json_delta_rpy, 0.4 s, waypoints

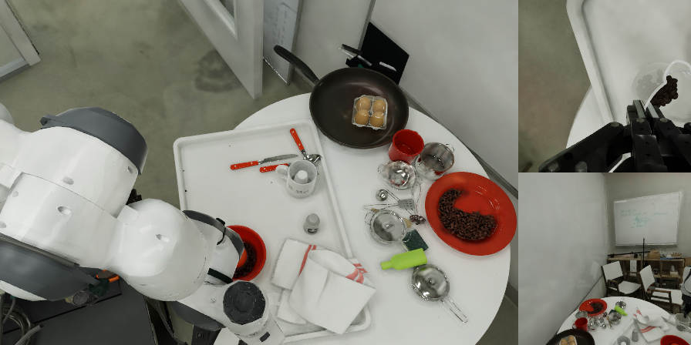R 375 -290 138, 2 7 -100, 43 90 7, 4. Camera 338 -471 1252, 16 43 -89, 94 -34 0

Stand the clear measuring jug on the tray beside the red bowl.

{"arm": {"position": {"x": 2.9, "y": -2.0, "z": -50.2}, "rotation": {"roll": 0.3, "pitch": -0.6, "yaw": -2.5}, "grip": 0.00}}
